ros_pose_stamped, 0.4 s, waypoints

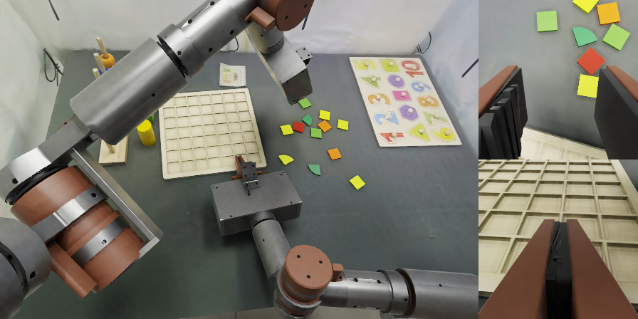R 470 91 28, 92 15 -37, 17 -99 0, 0. L 594 -7 128, 19 -43 -88, -93 -35 -3, 32. Camera 205 163 564, 46 -12 -88, -8 -99 9
right_pose: {position: {x: 0.4700, y: 0.0914, z: 0.0284}, orientation: {x: -0.825, y: -0.070, z: -0.559, w: 0.046}}
right_gripper: {position: 0.0000}
left_pose: {position: {x: 0.5940, y: -0.0071, z: 0.1283}, orientation: {x: 0.796, y: -0.553, z: 0.208, w: 0.128}}
left_gripper: {position: 0.0316}

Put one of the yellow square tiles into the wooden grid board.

right_pose: {position: {x: 0.4693, y: 0.0903, z: 0.0264}, orientation: {x: -0.828, y: -0.072, z: -0.554, w: 0.044}}
left_pose: {position: {x: 0.5738, y: -0.0325, z: 0.0637}, orientation: {x: 0.757, y: -0.613, z: 0.173, w: 0.146}}
left_gripper: {position: 0.0308}
